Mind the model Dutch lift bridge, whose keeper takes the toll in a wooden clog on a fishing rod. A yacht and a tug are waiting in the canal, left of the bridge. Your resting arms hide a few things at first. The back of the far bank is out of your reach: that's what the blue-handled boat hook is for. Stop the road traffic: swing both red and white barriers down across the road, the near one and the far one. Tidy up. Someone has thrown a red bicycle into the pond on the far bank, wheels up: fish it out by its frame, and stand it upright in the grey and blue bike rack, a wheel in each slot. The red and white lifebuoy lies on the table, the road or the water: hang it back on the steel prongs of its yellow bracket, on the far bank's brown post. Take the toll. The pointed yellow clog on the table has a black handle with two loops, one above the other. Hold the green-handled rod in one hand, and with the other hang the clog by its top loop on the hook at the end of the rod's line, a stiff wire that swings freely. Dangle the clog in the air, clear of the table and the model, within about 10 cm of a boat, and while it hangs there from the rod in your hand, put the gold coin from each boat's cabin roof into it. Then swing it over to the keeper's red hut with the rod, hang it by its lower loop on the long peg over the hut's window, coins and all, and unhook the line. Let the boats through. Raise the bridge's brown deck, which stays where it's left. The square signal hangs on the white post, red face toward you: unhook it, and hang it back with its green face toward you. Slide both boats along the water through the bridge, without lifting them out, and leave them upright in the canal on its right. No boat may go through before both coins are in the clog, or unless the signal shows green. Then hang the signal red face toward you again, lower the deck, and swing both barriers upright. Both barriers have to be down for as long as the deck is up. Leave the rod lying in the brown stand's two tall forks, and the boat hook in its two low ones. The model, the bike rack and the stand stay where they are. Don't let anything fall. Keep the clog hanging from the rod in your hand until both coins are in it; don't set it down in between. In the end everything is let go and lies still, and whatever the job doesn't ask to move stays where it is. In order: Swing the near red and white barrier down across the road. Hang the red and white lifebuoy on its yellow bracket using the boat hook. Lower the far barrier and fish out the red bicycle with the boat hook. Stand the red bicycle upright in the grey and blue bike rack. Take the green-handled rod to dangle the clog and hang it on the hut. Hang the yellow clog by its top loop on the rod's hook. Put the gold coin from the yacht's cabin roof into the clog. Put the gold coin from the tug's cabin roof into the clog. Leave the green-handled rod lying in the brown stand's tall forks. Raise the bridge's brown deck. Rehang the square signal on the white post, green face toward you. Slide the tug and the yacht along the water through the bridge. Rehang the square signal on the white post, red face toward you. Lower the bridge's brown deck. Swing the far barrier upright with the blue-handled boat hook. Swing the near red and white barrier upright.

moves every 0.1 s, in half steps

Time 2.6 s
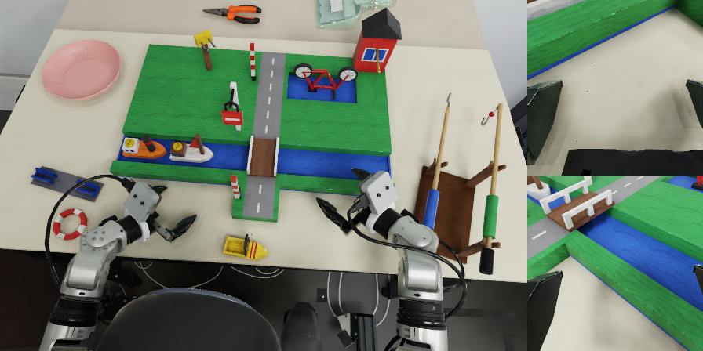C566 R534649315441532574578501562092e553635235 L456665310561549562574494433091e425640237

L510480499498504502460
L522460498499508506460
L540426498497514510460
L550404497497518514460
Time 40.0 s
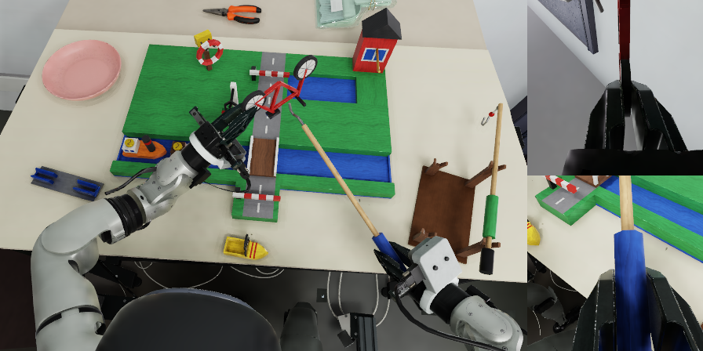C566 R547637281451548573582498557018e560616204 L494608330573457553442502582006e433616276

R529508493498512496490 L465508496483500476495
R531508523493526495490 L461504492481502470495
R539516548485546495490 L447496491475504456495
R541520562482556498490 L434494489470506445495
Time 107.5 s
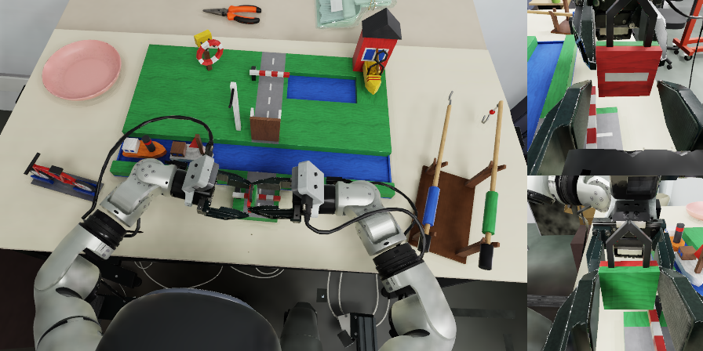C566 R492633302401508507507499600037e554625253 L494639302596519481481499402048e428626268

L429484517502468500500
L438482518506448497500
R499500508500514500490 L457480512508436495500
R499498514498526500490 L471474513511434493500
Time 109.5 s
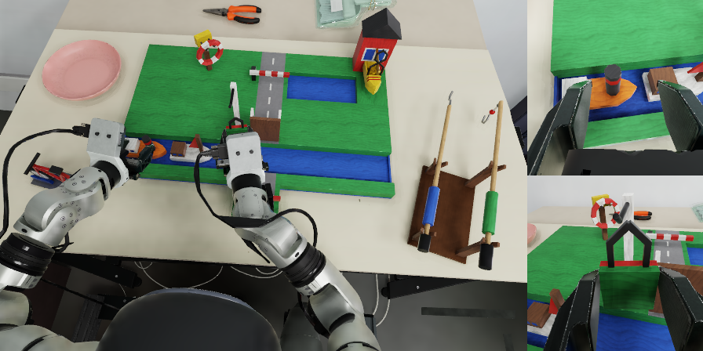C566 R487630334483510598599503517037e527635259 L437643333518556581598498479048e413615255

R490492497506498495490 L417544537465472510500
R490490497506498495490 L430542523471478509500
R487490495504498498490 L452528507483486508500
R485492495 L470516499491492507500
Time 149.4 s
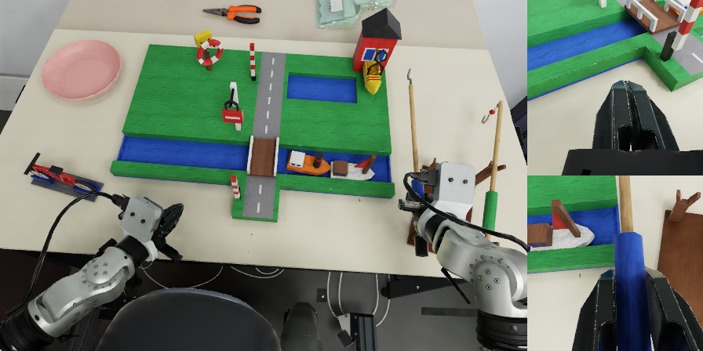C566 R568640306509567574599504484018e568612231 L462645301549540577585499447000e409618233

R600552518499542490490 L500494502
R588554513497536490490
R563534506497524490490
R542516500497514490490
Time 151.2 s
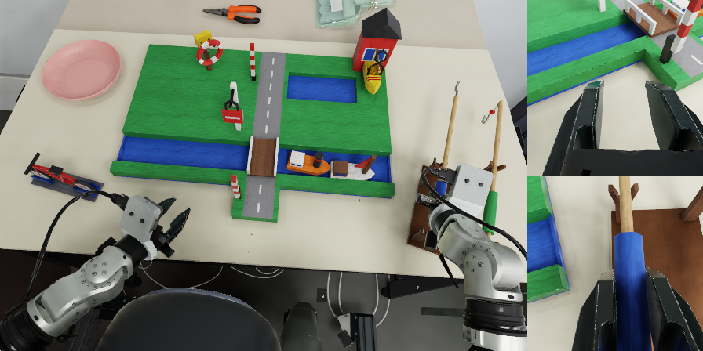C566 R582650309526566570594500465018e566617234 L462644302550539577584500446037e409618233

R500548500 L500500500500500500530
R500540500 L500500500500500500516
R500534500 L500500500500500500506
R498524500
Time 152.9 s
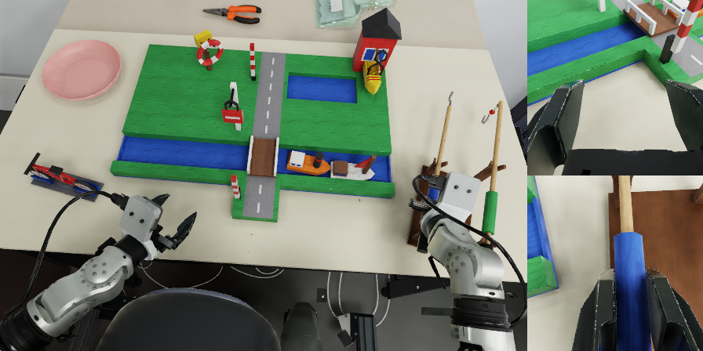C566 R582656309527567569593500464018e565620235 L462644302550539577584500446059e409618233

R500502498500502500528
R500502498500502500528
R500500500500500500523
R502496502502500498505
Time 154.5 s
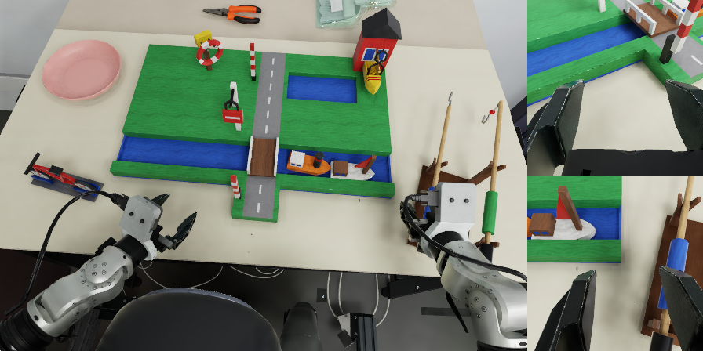C566 R566639302502559581600500498044e567612222 L462644302550539577584500446059e409618233

R492482503506492497500
R502494502
R504498500
R504498500
R504498500
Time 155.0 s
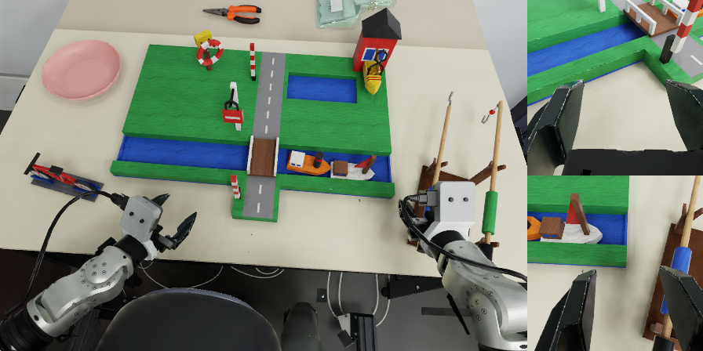C566 R565637302500557582600500500044e567612222 L462644302550539577584500446059e409618233

R504500500
hold
hold
hold
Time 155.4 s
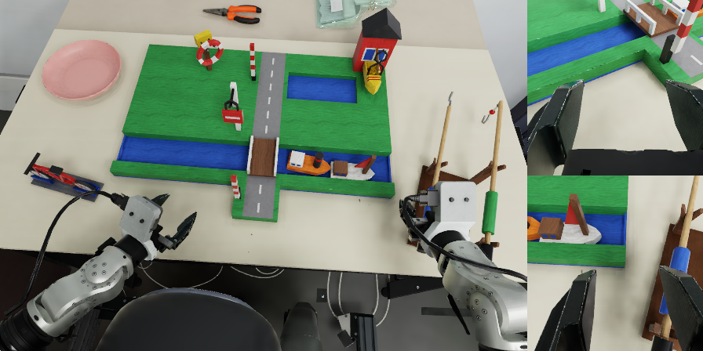C566 R566637302500557582600499500044e567612222 L462644302550539577584500446059e409618233

hold
hold
hold
hold
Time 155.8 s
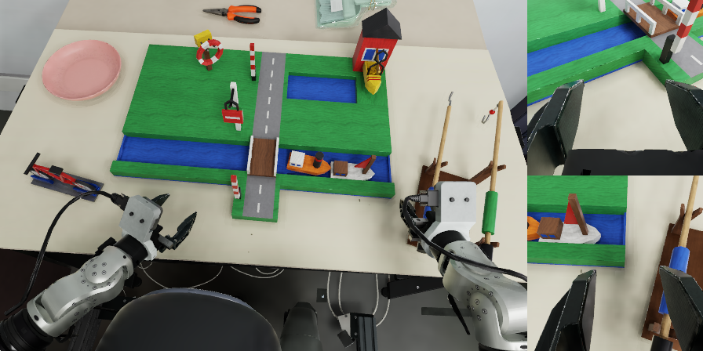C566 R566638302501557582600499500044e567612222 L462644302550539577584500446059e409618233

hold
hold
hold
hold
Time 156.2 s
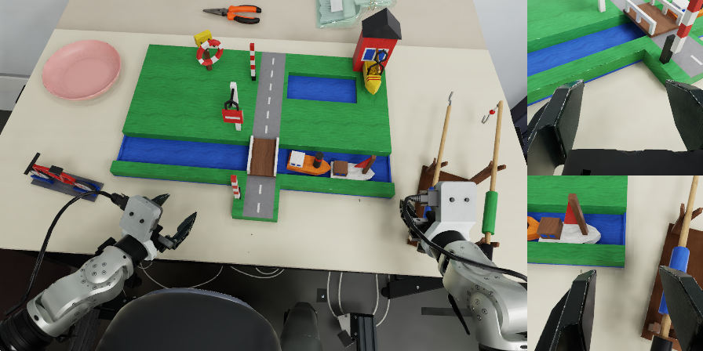C566 R566638302501557582600499500044e567612222 L462644302550539577584500446059e409618233

done
